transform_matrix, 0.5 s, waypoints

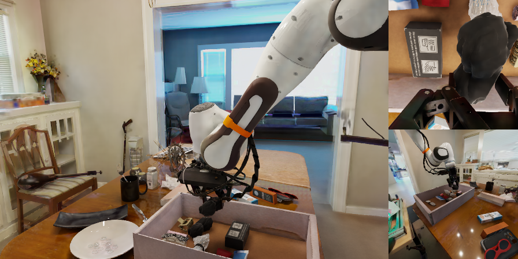R 526 -190 131, 1 -26 -97, 99 11 -2, 54. Camera 197 548 539, 47 -86 -19, -88 -48 -1
matrix: -0.114 0.993 0.014 0.526 0.959 0.114 -0.259 -0.190 -0.259 -0.016 -0.966 0.131; gripper: 0.054

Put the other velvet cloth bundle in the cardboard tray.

matrix: -0.115 0.993 0.023 0.525 0.963 0.117 -0.241 -0.184 -0.242 -0.006 -0.970 0.062; gripper: 0.014
